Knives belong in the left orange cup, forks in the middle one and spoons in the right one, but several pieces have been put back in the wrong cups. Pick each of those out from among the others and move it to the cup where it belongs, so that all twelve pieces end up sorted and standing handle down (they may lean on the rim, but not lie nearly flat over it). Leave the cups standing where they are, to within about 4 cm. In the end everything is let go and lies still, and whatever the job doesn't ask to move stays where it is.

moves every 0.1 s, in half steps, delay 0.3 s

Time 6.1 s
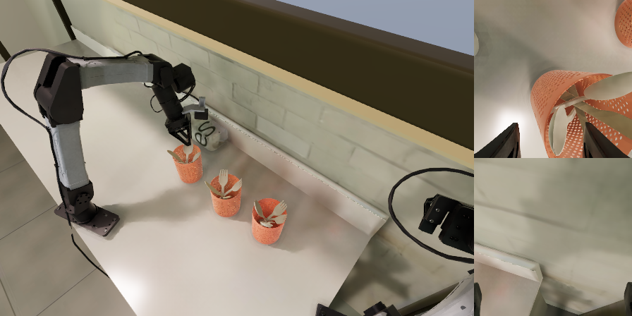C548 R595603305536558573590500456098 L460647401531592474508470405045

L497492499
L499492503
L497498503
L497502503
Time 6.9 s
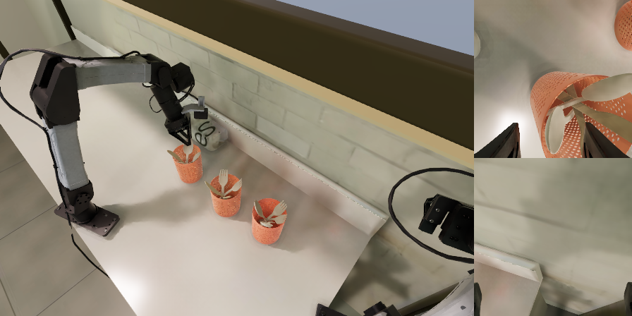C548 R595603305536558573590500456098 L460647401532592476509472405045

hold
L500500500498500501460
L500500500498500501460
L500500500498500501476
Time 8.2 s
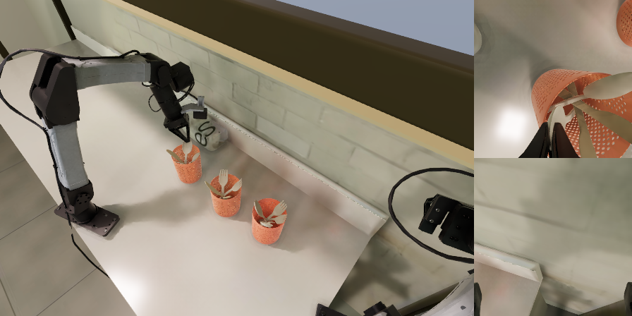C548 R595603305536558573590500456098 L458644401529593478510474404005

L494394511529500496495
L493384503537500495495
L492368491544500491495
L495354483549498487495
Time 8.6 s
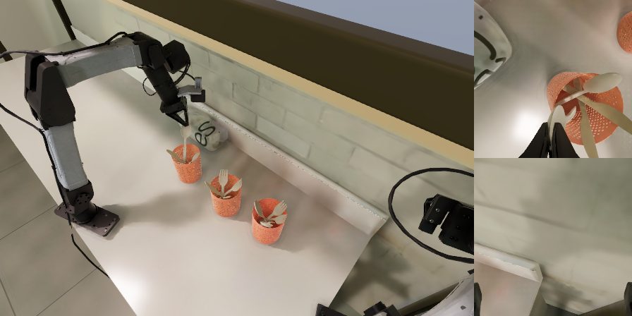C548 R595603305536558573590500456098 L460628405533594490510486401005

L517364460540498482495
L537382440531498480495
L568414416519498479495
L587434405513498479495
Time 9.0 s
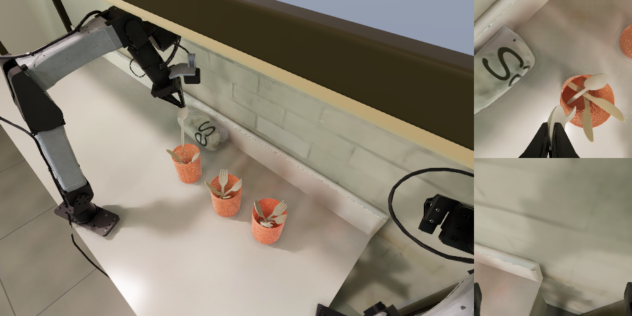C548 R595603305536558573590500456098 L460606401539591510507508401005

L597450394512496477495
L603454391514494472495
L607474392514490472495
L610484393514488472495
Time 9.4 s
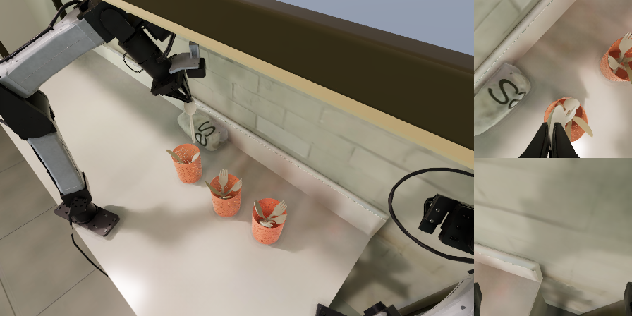C548 R595603305536558573590500456098 L472594382548587514501515401005

L613502394510486474495
L616522392509486476495
L617542394507486482495
L617554394504486485495
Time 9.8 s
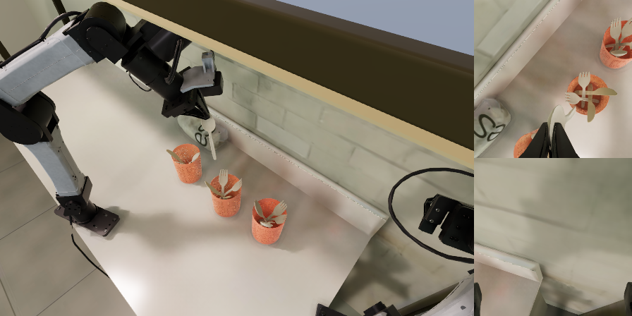C548 R595603305536558573590500456098 L485591358557581516498521402005

L603554415502488490495
L588546433502488490495
L561514469501488487495
L540492491500490485495
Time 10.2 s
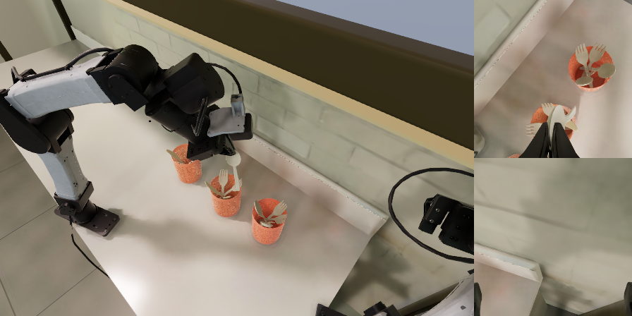C548 R595603305536558573590500456098 L499602338557580517496523403005

L528480503500490485495
L526480504500492485495
L524484505501494487495
L523488503501494488495
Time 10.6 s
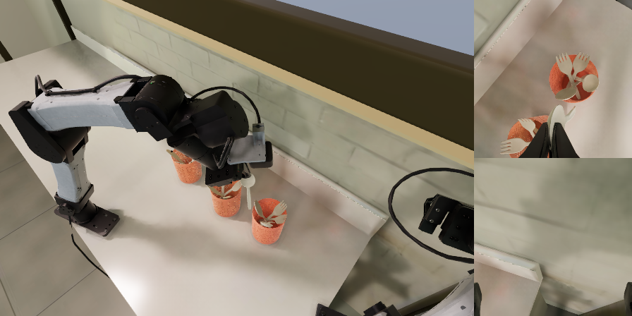C548 R595603305536558573590500456098 L504606334556581518498523403005

L519492503502496490495
L514494502501496493495
L511500500
L505504498
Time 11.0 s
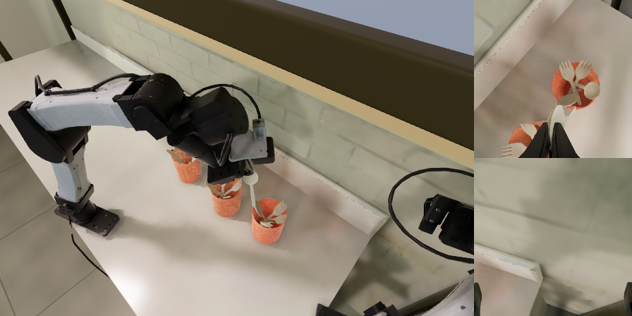C548 R595603305536558573590500456098 L506604334559578520502524403005

L501506497
hold
hold
hold
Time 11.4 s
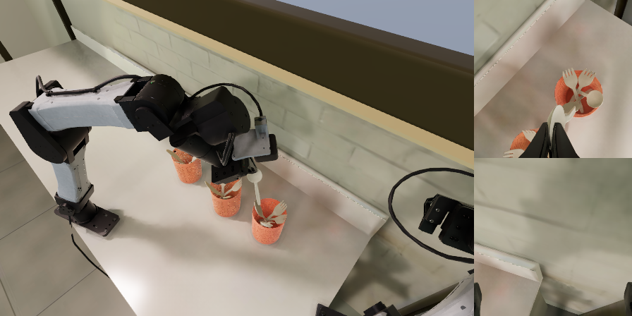C548 R595603305536558573590500456098 L507604334561577521503524403005

L503510497499502498495
L507520495499500494495
L509546496499500494495
L508556494500500491495
L513556494500500489495
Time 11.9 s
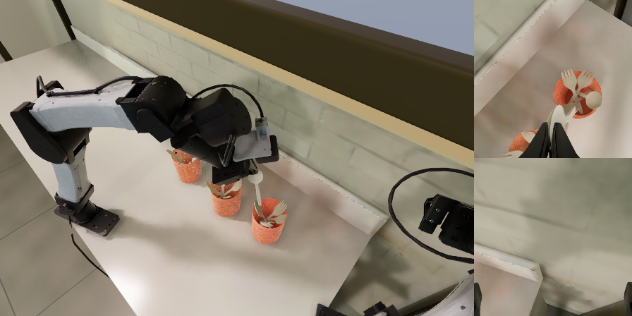C548 R595603305536558573590500456098 L508607334561577521503524403005

L517554495499500487495
L520548496497500488495
L518548496497500488495
L516544497497500488495
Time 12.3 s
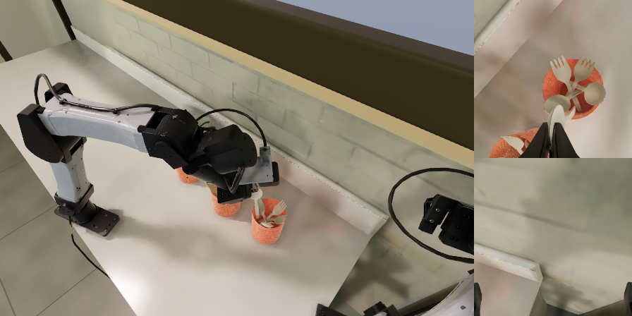C548 R595603305536558573590500456098 L509623333558579522502526403005

L514550496499500492495
L510542498498500495495
L508538499
L506524499
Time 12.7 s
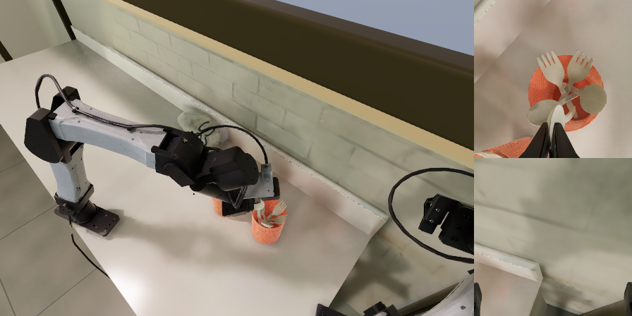C548 R595603305536558573590500456098 L511634332559578522502525403005

L504514498
L504506498
L502506499
L500506500500500500515
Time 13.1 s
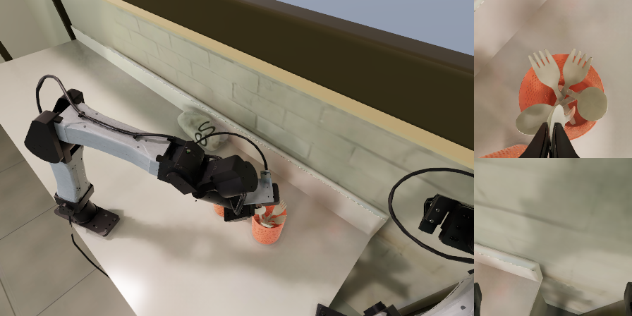C548 R595603305536558573590500456098 L512637332561576521503525403005

L500504500500500500515
L500504500500500500513
L498504501
L498504501
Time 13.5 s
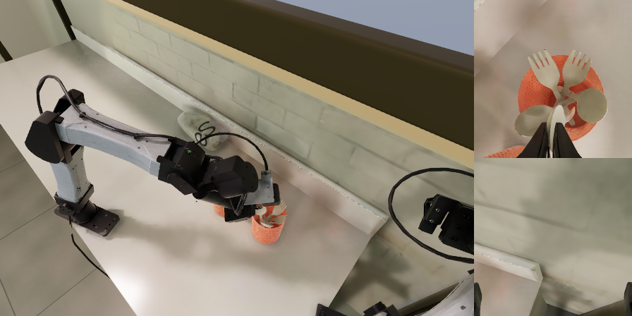C548 R595603305536558573590500456098 L512637332562576521503524403018

L498506501
L498506501
L498506501
L498506501
L498506501
L498506501
L498504501
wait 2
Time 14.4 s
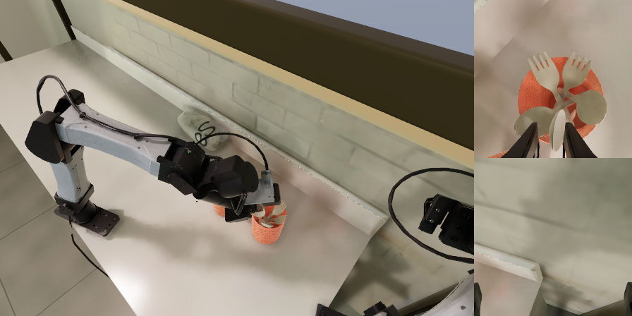C548 R595603305536558573590500456098 L512637332562576521503524403019

hold
L486484502502500504500
L473466503502500505500
L461450506505500507500
L456428509506498504500
L443420514515496500507
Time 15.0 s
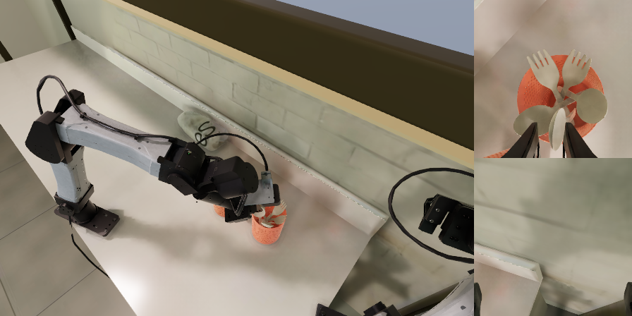C548 R595603305536558573590500456098 L511638332560577522503525403019

L432420524524494496507
L404450531539494498516
L381490542549492507512
L388514538546494510512
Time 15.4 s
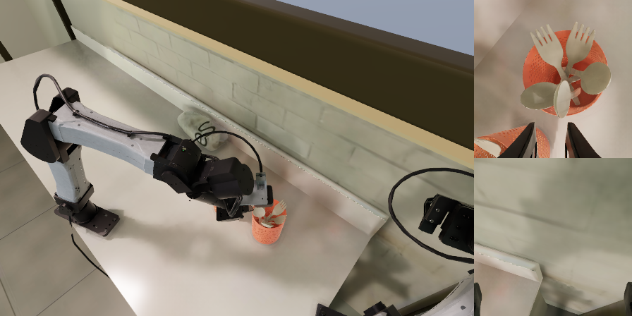C548 R595603305536558573590500456098 L505634333556578527502531405026

L412512532539496509507
L450490524524496500500
L476472519514496496500
L489462516508496492500
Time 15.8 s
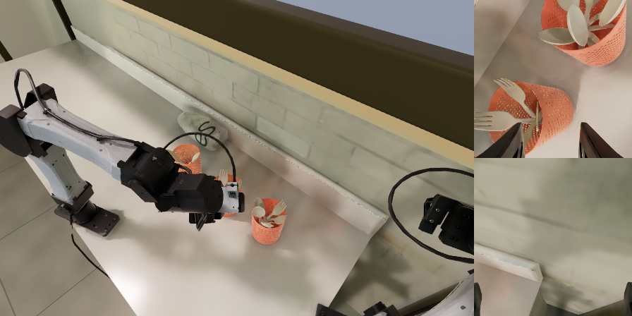C548 R595603305536558573590500456098 L488639335550575543499550414043

L492464512503498492500
L491466510503498492500
L493468510501498493500
L492474508
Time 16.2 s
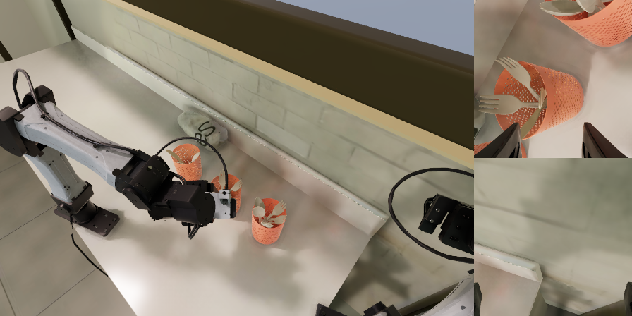C548 R595603305536558573590500456098 L486639336550573548499555417043

L493488505
L497498503
hold
hold
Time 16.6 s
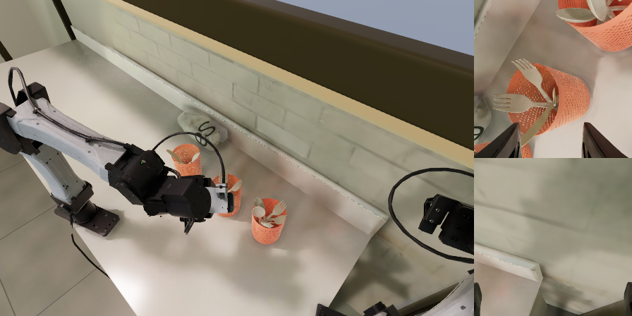C548 R595603305536558573590500456098 L485635337552571548502555417043

hold
hold
L516492493498506486500
L532484488495512469500
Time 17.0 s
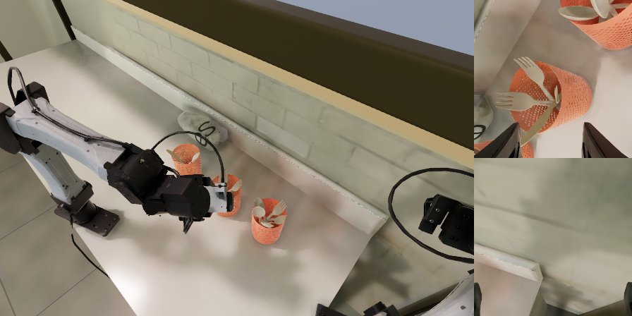C548 R595603305536558573590500456098 L485635337551571549502556417043

L535484489495518459500
L535482491494524452500
L536492497498522460500
L537506499499520468500
L544514505497514479500
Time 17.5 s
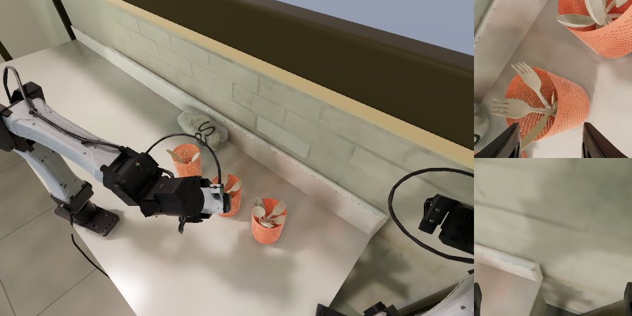C548 R595603305536558573590500456098 L485637337562565544503555416043

L542520510496510486500
L542520512496508491500
L539534514498508495500
L529544511498508501500
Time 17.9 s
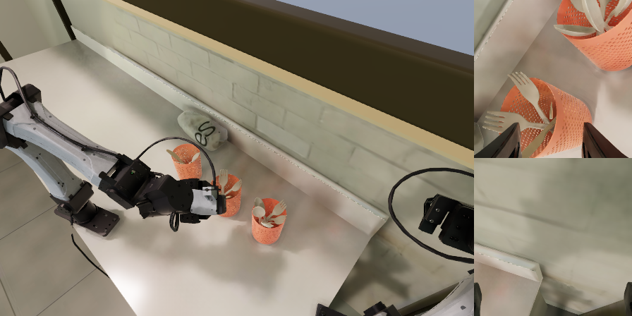C548 R595603305536558573590500456098 L487639340571557542504555417043

L524542509498508501500
L515524500498508501500
L508512494501506502500
L507508490501506502500
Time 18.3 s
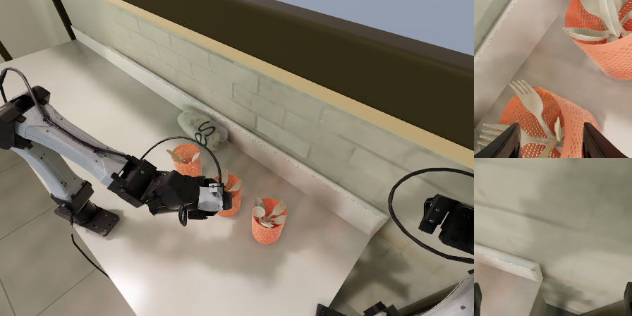C548 R595603305536558573590500456098 L490643343571557542505555417043

L508508492
L507508495
L507508495
L507508495
L507508495
L507508495
L508508492
L506508493
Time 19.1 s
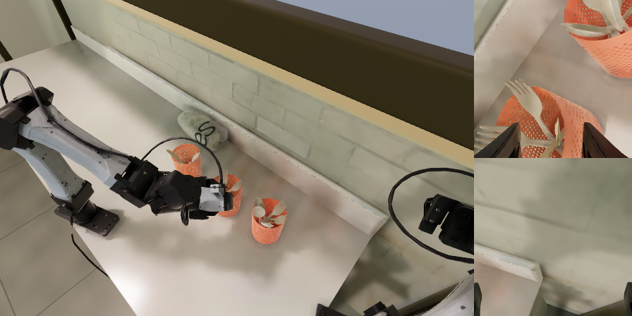C548 R595603305536558573590500456098 L490644344571557542504556417043

L505504496
hold
hold
hold
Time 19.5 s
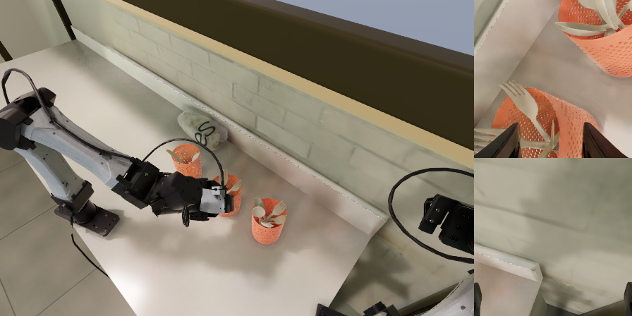C548 R595603305536558573590500456098 L491645343571557541502556417043

hold
hold
L500500500500500500460
L500500500500500500460
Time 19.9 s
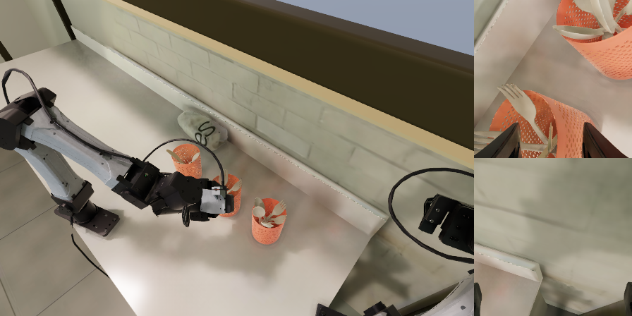C548 R595603305536558573590500456098 L491645343572557540502556417043

L500500500500500500476
hold
hold
hold
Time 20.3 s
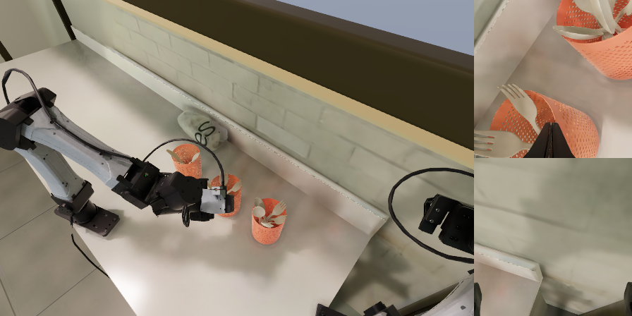C548 R595603305536558573590500456098 L491645343572557540502556417001

L497484497493500503499
L493468494484500507499
L490442487477502508499
L486420484474500505499
L486410482473496508499
L486418484473496512499
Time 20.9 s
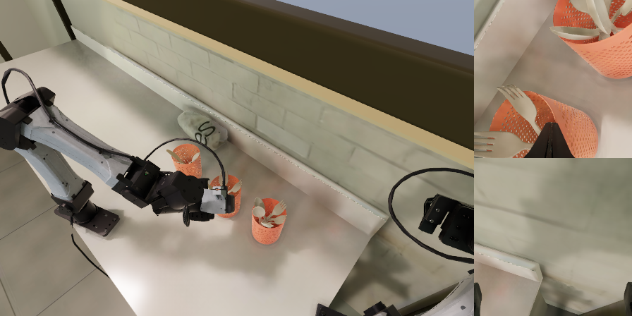C548 R595603305536558573590500456098 L491643341570561537499553415001

L485418496461494521499
L480418509451492528499
L486406524438486534499
L490408526431486537499
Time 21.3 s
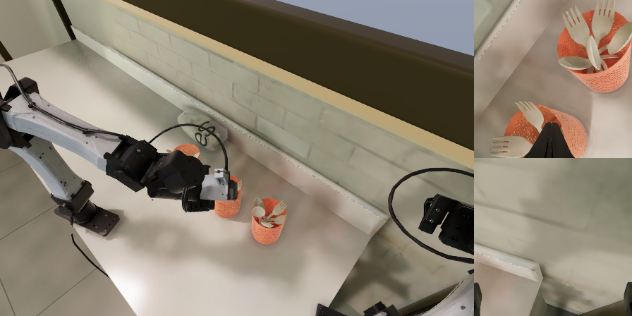C548 R595603305536558573590500456098 L493629338569566528498541409001

L478416534433486532499
L460422539438486527499
L427438558452484519499
L412444574461482511499
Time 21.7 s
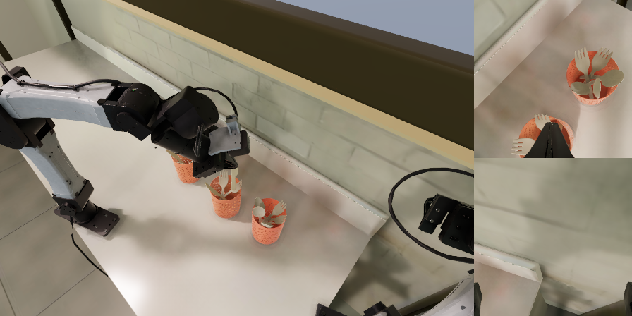C548 R595603305536558573590500456098 L498607346564576512504512401001

L394472592466480513499
L389470601469482509499
L390468607469484503499
L396474607470488500499
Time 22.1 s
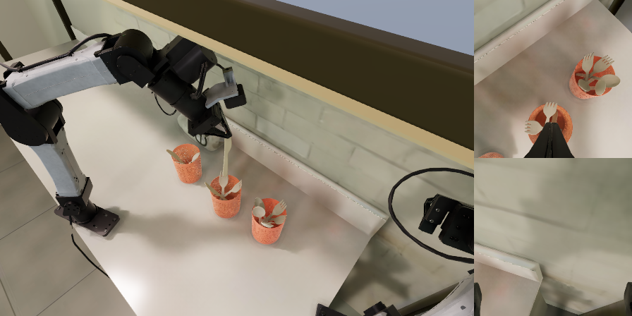C548 R595603305536558573590500456098 L490599361559581504516493402001

L405488607473488499499
L413498606475490498499
L422518606482490499499
L433538610487488499499
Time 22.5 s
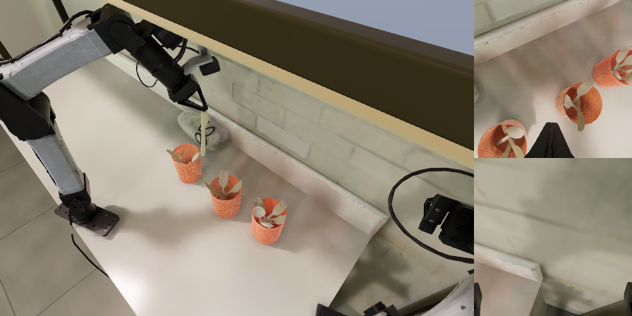C548 R595603305536558573590500456098 L475598386556583502533479408001

L446552587491490504499
L459558566492494506499
L481536530
L495514509
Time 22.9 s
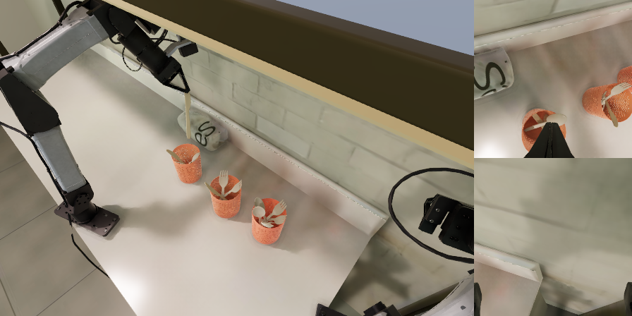C548 R595603305536558573590500456098 L461603407555583504545474415001

L500502496
L501498493
L499500492
L498500495
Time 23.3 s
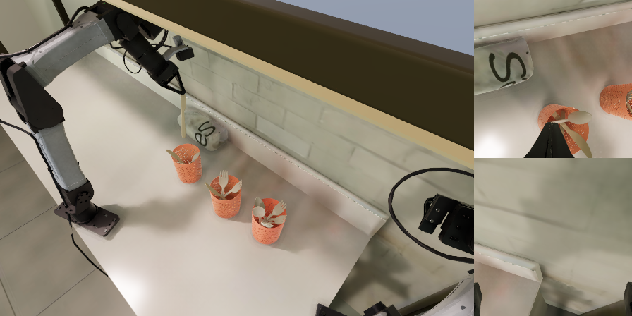C548 R595603305536558573590500456098 L459607412553584504547474415001

L496502495
L496500495
L496500495
L498498496
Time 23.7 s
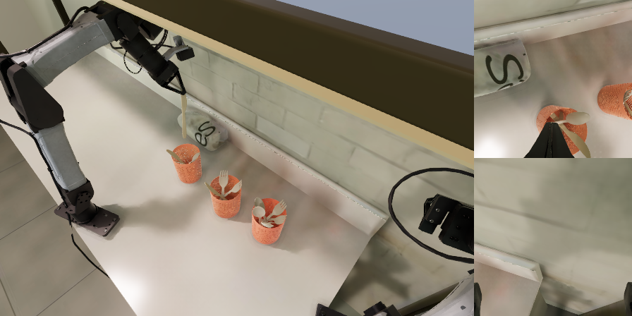C548 R595603305536558573590500456098 L459607411555584502545473415001

L497498497
L497498497
hold
hold
